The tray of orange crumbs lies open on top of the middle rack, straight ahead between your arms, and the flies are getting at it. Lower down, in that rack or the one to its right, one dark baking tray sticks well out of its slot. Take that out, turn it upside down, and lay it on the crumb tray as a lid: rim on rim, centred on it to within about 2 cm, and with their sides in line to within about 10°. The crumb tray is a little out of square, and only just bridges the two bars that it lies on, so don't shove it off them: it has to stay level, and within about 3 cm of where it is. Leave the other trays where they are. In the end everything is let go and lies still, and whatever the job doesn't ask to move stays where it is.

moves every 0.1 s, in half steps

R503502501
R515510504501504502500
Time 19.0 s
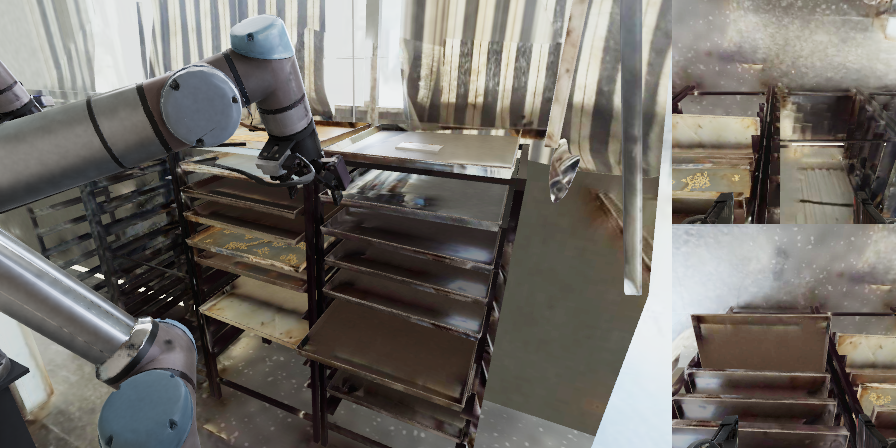C524 R492567426520588542410500543088 L321568506518589542410498543088

R532522511502508504500
R555540518505516506500
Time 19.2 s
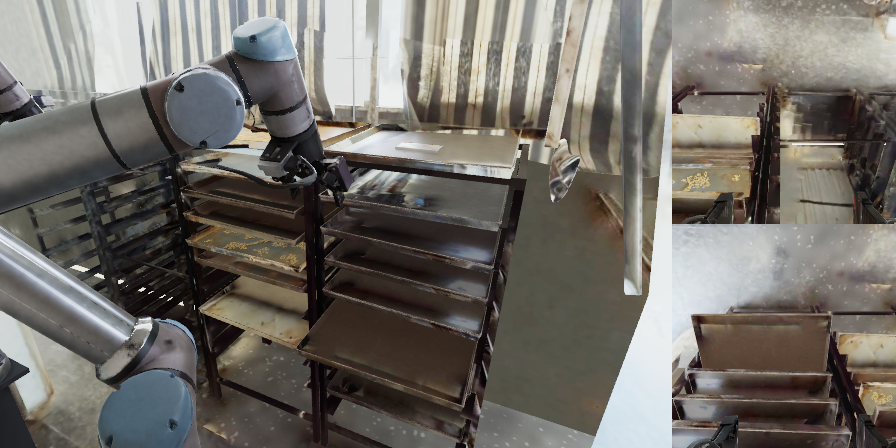C524 R493567426520588542410500544088 L321568506518589542410498543088

R576558524507522510500
R594578531510528513500
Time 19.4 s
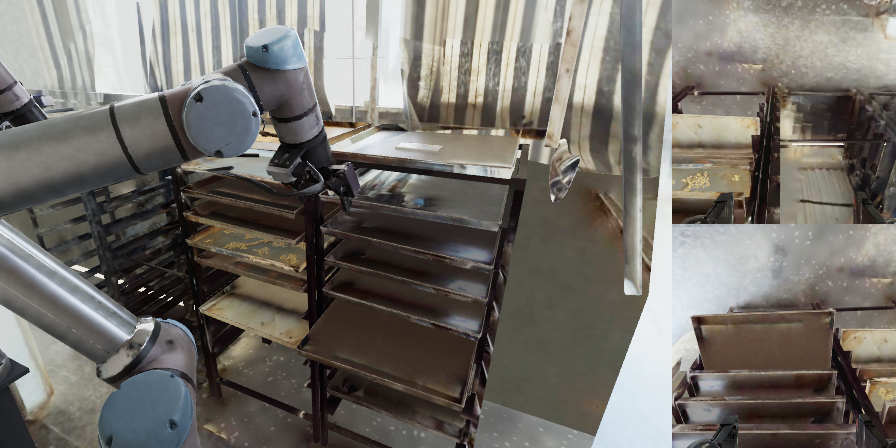C524 R497571428521588542412498548088 L321568506518589542410498543088

R609598535512534516500
R622618537513540518500
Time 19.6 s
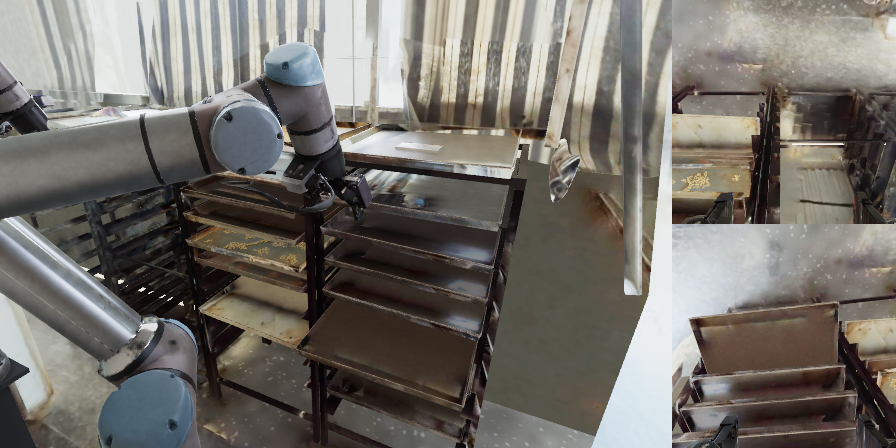C524 R502574429521588543415495552088 L321568506518589542410498543088

R629638539514546520500
R629656539516550524500
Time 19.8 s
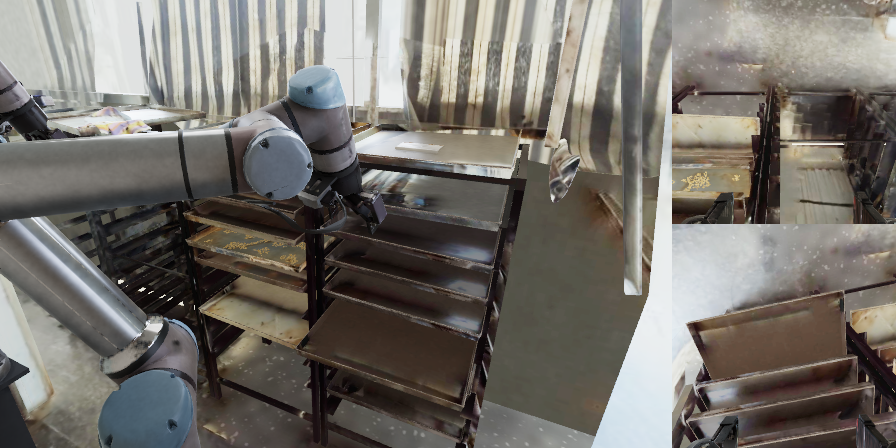C524 R512584432521587544422489561088 L321568506518589542410498543088

R625674536516554525500
R617690531519556526500
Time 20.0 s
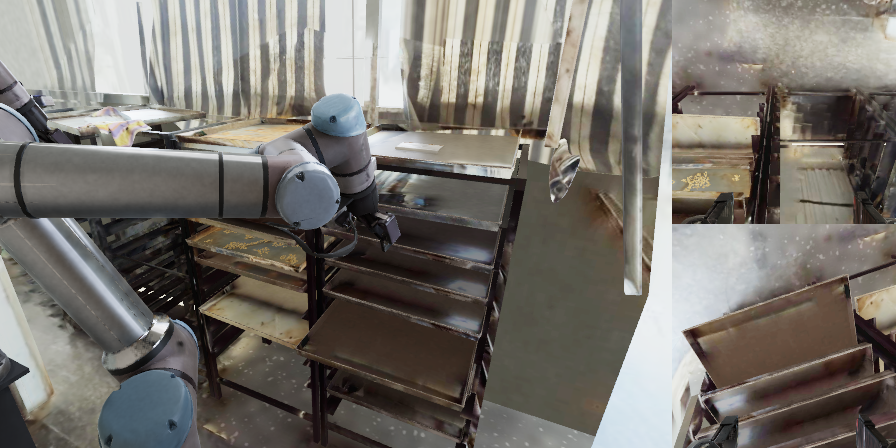C524 R520594434522587544429483569088 L321568506518589542410498543088

R605702525520558528500
R591710519521560530500
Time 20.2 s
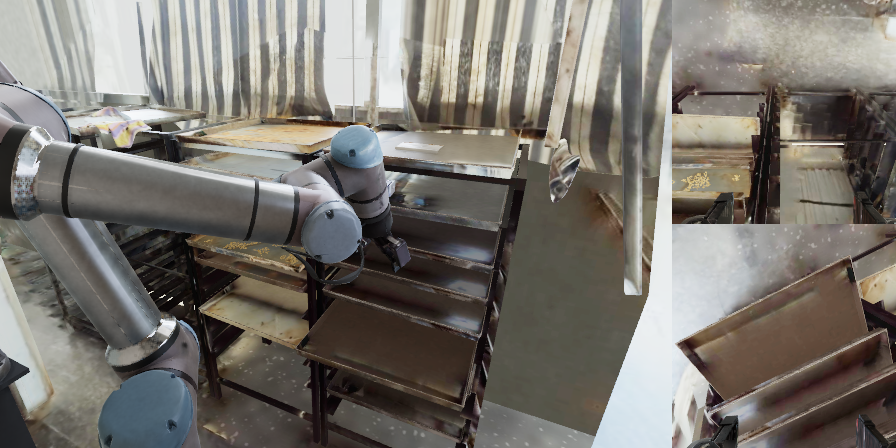C524 R527606436522587545439476576088 L321568506518589542410498543088

R573716514522562532500
R554718507522562532500
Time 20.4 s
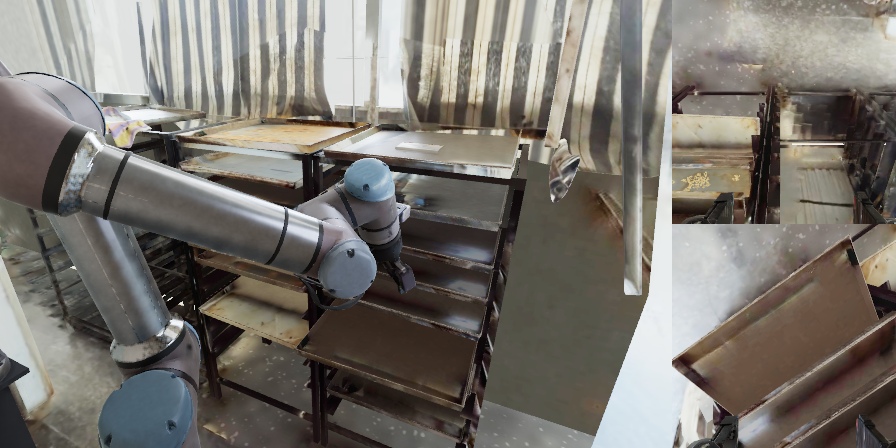C524 R532619437522586546451469582088 L321568506518589542410498543088

R534716502522564532500
R514708496522562532500
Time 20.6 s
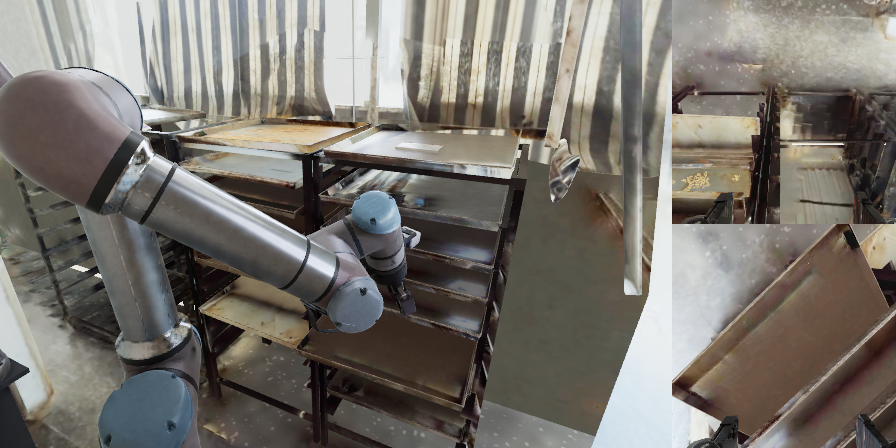C524 R534632437523585547465462586088 L321568506518589542410498543088

R496698491522562532500
R479686488522560532500
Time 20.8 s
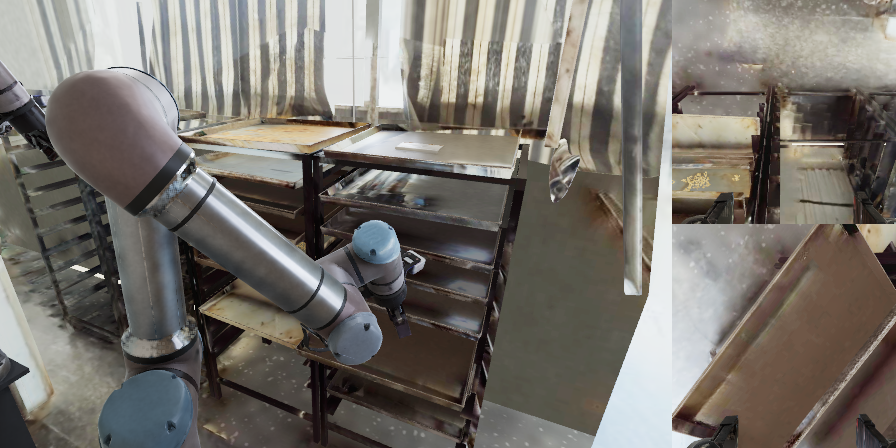C524 R535644437523585548479456587088 L321568506518589542410498543088

R465672486522558532500
R454654482522556532500
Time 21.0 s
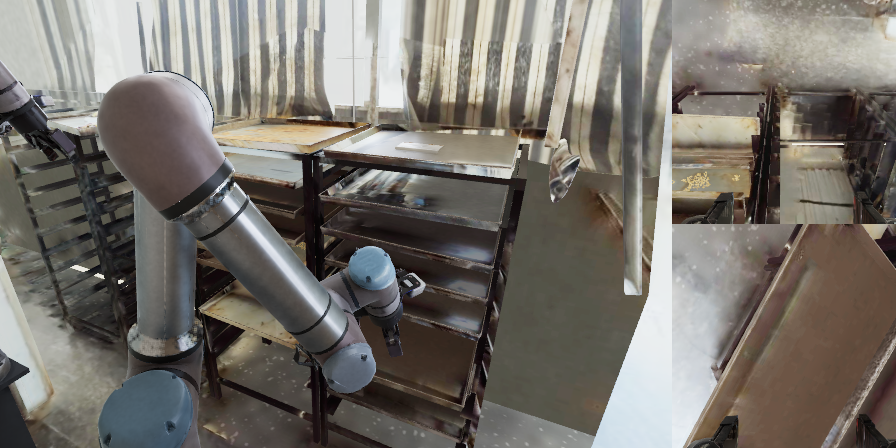C524 R533655436524584549493451587088 L321568506518589542410498543088

R445636482521554530500
R440618482520550528500
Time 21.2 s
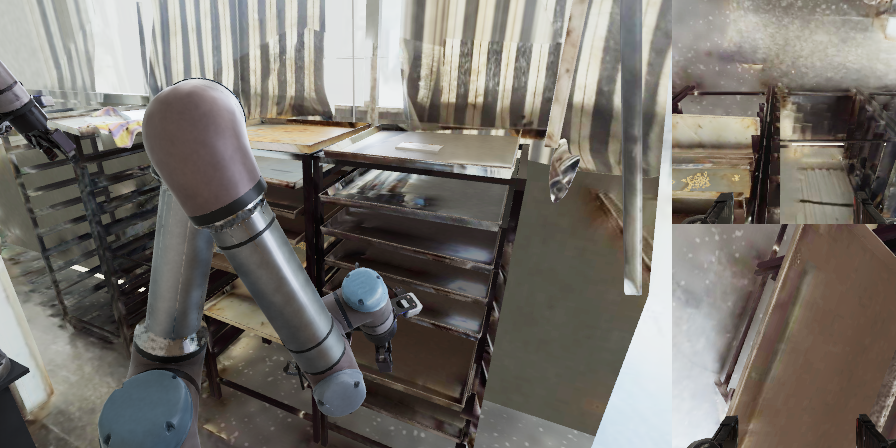C524 R531662435524584550503448586088 L321568506518589542410498543088

R440600482516546525500
R441584484516540524500
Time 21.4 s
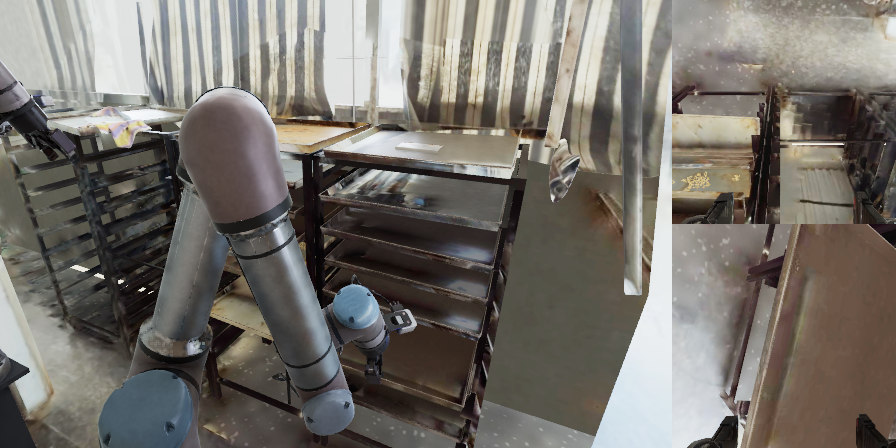C524 R526670434524583550517445582088 L321568506518589542410498543088

R446568484514534520500
R452554487510530517500
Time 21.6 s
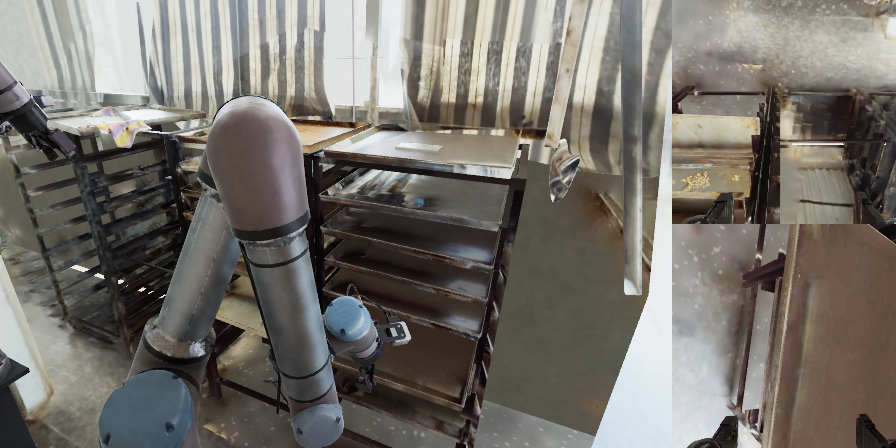C524 R523675433525582551526444578088 L321568506518589542410498543088

R460540490509524514500
R470528492507516510500
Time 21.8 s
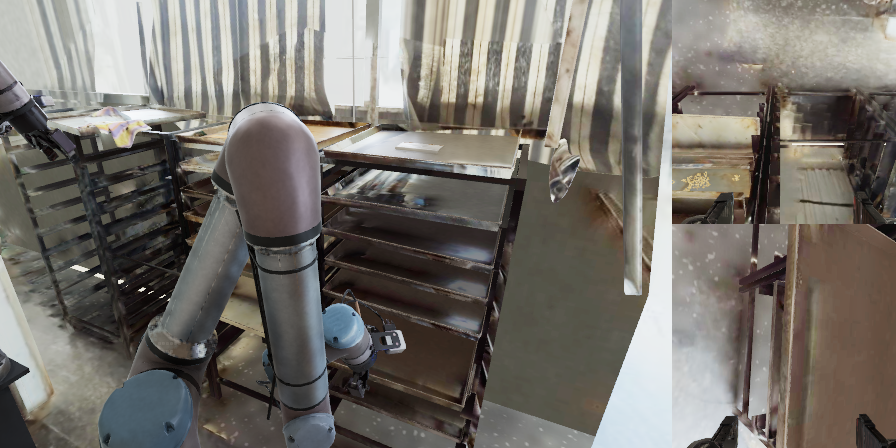C524 R521677432525582551532443576088 L321568506518589542410498543088

R482518495505510506500
R489510496502506504500
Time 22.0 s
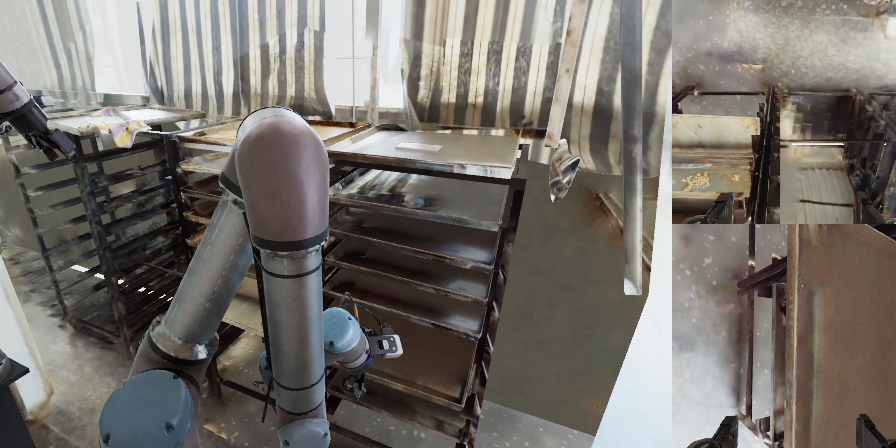C524 R519679432525582552534443574088 L321568506518589542410498543088

R495504498
hold
